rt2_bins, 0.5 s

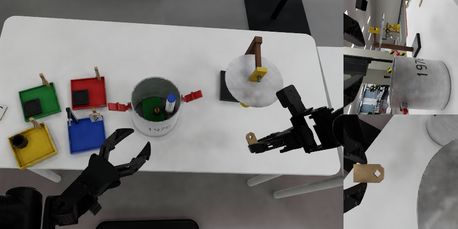R 397 -323 114, 10 37 -92, 46 -84 -28, 35. L 387 39 222, 74 -63 -24, 64 77 -7, 49. Camera 168 21 962, 36 -9 -93, -2 -100 8

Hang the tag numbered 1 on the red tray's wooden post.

0 127 157 144 148 112 167 255 114 99 154 121 108 86 102
